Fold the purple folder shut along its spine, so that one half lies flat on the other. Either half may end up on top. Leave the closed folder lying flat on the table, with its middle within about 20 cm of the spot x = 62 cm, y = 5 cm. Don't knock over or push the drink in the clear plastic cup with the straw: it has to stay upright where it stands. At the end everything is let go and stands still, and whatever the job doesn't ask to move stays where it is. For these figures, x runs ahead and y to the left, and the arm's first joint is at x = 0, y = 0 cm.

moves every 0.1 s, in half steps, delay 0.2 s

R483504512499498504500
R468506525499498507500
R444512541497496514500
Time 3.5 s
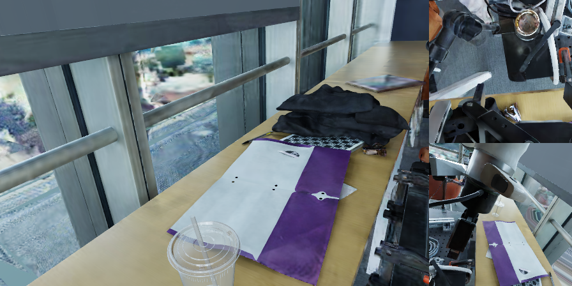C524 R626536405530595500432522430089e662424310

R428518552495494517500
R418522560492492520500
R414528564492490520500
R414530567493490521500
R417530567493490521500
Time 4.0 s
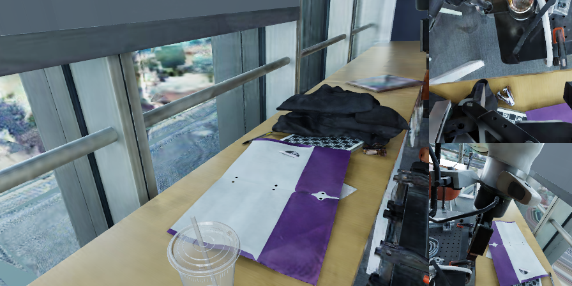C524 R616538411522598501432516429089e657423317

R418532565493490521500
R418532565493490521500
R418534565495490520500
R419536567495490520500
R419538567495490520500
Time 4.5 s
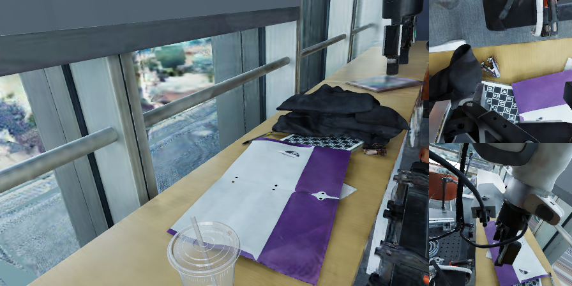C524 R601543422509600499434505425089e648424329

R418538568495490520500
R419540567495490520500
R419542567495490520500
R419544567496490518500
R419546567496490518500
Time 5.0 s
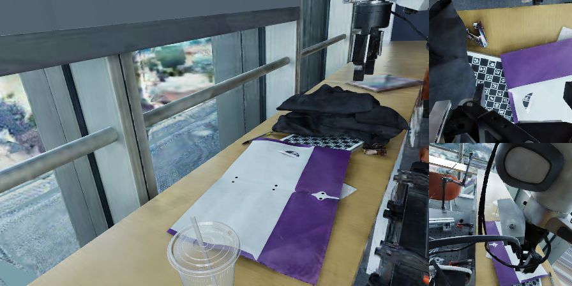C524 R587549432496600496437494422089e638428341

R417548567498490520500
R417550567496490521500
R419552567496490521500
R422554567496490521500
R426552565496490521500
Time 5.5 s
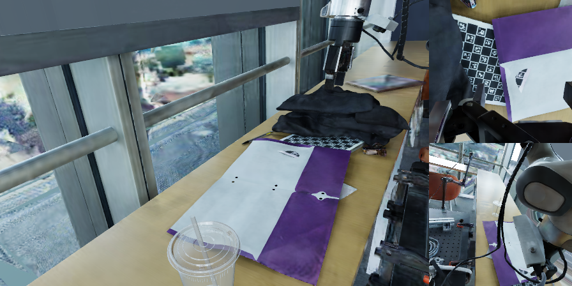C524 R573557442485599493442485420089e628434352

R443540551498492517500
R451534545499494516500
R456528538497494514500
R458524535499494513500
R464522529499494513500
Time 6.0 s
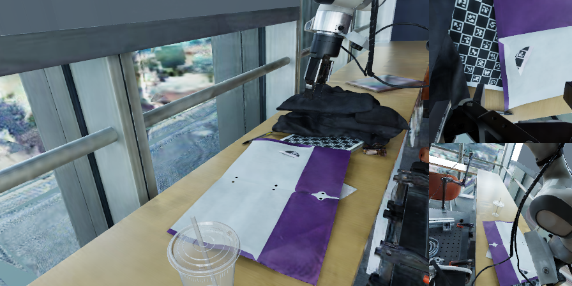C524 R563565451476597490447478418089e622443362

R468520525497494511500
R474518519499496510500
R478516517497496509500
R479514513497496509500
R482510510497496509500
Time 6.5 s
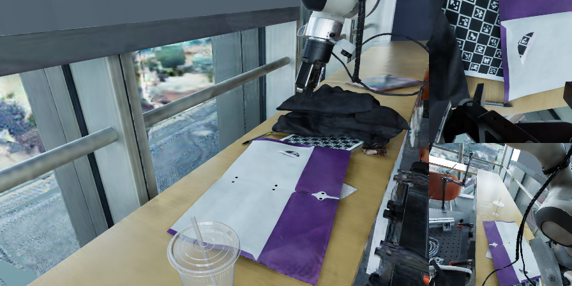C524 R557568455472595490449476417089e620447367

R483510509497496509500
R483510509497496509500
R486508506497496506500
R490506504497496506500
R493504502497496506500
